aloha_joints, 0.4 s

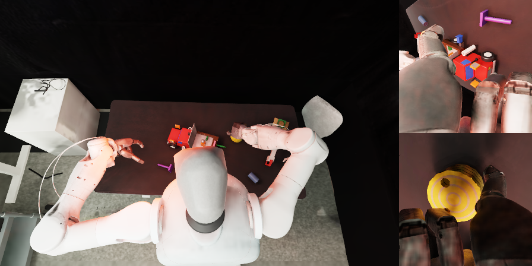R joints 108 -36 -60 89 -135 -14 -11, 475 -240 40, 41 -30 -86, -59 -80 0, 92, tips -68 -40 197, -70 -151 198, -28 -77 96, -8 -81 89, 9 -89 81. L joints 89 -100 1 118 -60 42 -16, 307 303 213, -37 -46 -80, 83 21 -51, 98, tips -67 38 195, -71 155 196, -29 79 95, -10 81 92, 9 88 82. Camera -14 21 1248, 38 -2 -92, -5 -100 0
[1.559, -1.741, 0.017, 2.060, -1.044, 0.741, -0.287, 1.00, -0.067, 0.038, 0.195, -0.071, 0.155, 0.196, -0.029, 0.079, 0.095, -0.010, 0.081, 0.092, 0.009, 0.088, 0.082, 1.881, -0.635, -1.050, 1.560, -2.352, -0.240, -0.184, 0.98, -0.068, -0.040, 0.197, -0.070, -0.151, 0.198, -0.028, -0.077, 0.096, -0.008, -0.081, 0.089, 0.009, -0.089, 0.081]

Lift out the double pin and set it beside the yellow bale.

[1.559, -1.741, 0.017, 2.060, -1.044, 0.741, -0.287, 1.00, -0.067, 0.038, 0.195, -0.071, 0.155, 0.195, -0.029, 0.079, 0.095, -0.010, 0.081, 0.092, 0.009, 0.088, 0.082, 1.917, -0.647, -1.061, 1.604, -2.350, -0.223, -0.187, 1.00, -0.068, -0.041, 0.197, -0.069, -0.150, 0.198, -0.028, -0.077, 0.096, -0.008, -0.081, 0.089, 0.009, -0.089, 0.081]
